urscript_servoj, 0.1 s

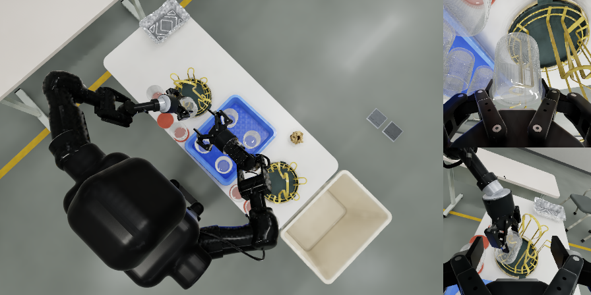R joints 73 -32 -3 85 -121 -21 32, 331 76 341, 0 93 -37, 95 11 29, 86. L joints -31 46 -5 -92 108 3 17, 354 206 153, 49 -19 -85, 36 93 0, 68. Camera 211 -150 1388, 9 9 -99, 72 -70 0
servoj([1.2823, -0.5542, -0.0573, 1.4857, -2.1159, -0.3630, 0.5657]) # right
rq_move(4) # right
servoj([-0.5365, 0.8097, -0.0821, -1.5979, 1.8784, 0.0453, 0.3050]) # left
rq_move(56) # left

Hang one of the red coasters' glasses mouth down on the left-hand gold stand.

rq_move(0) # right
servoj([-0.5365, 0.8087, -0.0822, -1.5973, 1.8784, 0.0458, 0.3050]) # left
rq_move(87) # left
